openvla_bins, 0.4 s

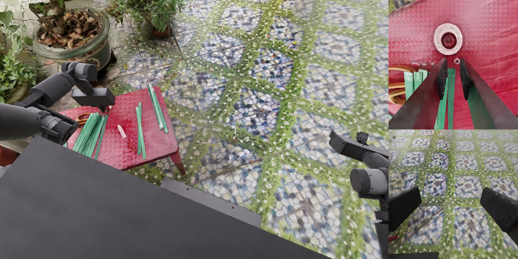R 579 37 708, 29 -29 91, 92 35 -18, 86. L -458 -103 957, 0 39 92, 100 -2 0, 17. Base. Head 23 63. Camera 842, -1 -44 -90

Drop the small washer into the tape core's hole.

128 128 128 128 128 128 255 128 131 134 125 127 128 53 128 128 128 128 128
